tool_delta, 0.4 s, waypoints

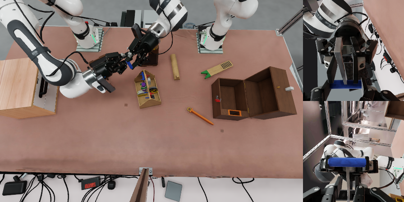R -110 535 409, 87 -18 46, 23 97 -5, 29. L -101 531 366, -62 11 -77, 23 97 -4, 58. Camera 936, 0 95 32, 100 0 0

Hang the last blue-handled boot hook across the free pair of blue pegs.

R500499500500500500471 L500500500500500500459
